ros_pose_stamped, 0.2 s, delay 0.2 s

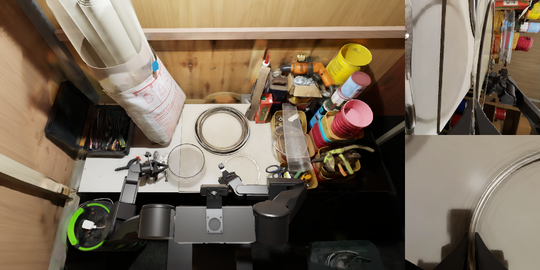R 285 -86 18, 35 17 -92, 49 -87 2, 7. L 347 247 75, 23 -94 -24, 10 -23 97, 1. Camera -99 32 1330, 46 1 -89, 0 -100 -1
right_pose: {position: {x: 0.2847, y: -0.0857, z: 0.0180}, orientation: {x: -0.948, y: -0.250, z: -0.193, w: 0.040}}
right_gripper: {position: 0.0071}
left_pose: {position: {x: 0.3475, y: 0.2467, z: 0.0752}, orientation: {x: 0.781, y: 0.113, z: 0.061, w: 0.611}}
left_gripper: {position: 0.0014}

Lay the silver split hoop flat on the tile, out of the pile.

right_pose: {position: {x: 0.2803, y: -0.0840, z: 0.0187}, orientation: {x: -0.947, y: -0.253, z: -0.190, w: 0.046}}
right_gripper: {position: 0.0250}
left_pose: {position: {x: 0.3476, y: 0.2467, z: 0.0752}, orientation: {x: 0.781, y: 0.113, z: 0.061, w: 0.611}}
left_gripper: {position: 0.0000}
